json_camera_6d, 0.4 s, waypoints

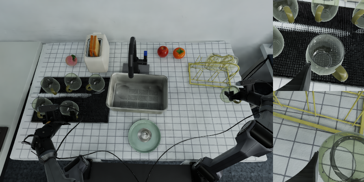R 558 3 923, -12 -23 97, 98 -19 8, 83. L -362 108 811, -2 -32 95, 99 -14 -3, 100. Camera 937, -2 -42 -91
{"right": {"position": [0.558, 0.003, 0.923], "rotation": [-0.162, -0.955, -0.247, 0.979, -0.187, 0.080], "gripper": 0.083}, "left": {"position": [-0.362, 0.108, 0.811], "rotation": [-0.140, -0.937, -0.319, 0.990, -0.139, -0.026], "gripper": 0.100}}

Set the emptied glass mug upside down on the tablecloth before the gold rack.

{"right": {"position": [0.571, 0.006, 0.930], "rotation": [-0.159, -0.953, -0.257, 0.982, -0.178, 0.054], "gripper": 0.042}, "left": {"position": [-0.378, 0.117, 0.829], "rotation": [-0.111, -0.947, -0.302, 0.992, -0.125, 0.028], "gripper": 0.100}}
